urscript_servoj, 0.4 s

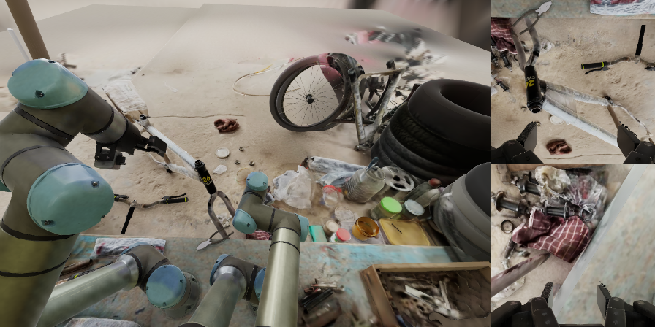R joints 73 -124 141 -106 -91 -136, 257 -116 276, -3 0 -100, -87 -49 3, 53. L joints 58 -130 91 -74 -77 -27, 293 222 681, 45 0 -89, 2 100 1, 87. Camera -106 -68 1088, 67 -1 -74, 1 -100 3
servoj([1.2720, -2.1575, 2.4636, -1.8521, -1.5805, -2.3658]) # right
rq_move(102) # right
servoj([1.0053, -2.2756, 1.5895, -1.2947, -1.3373, -0.4786]) # left
rq_move(1) # left

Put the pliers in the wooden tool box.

servoj([1.7233, -2.0107, 2.4247, -1.9803, -1.5751, -1.9504]) # right
rq_move(103) # right
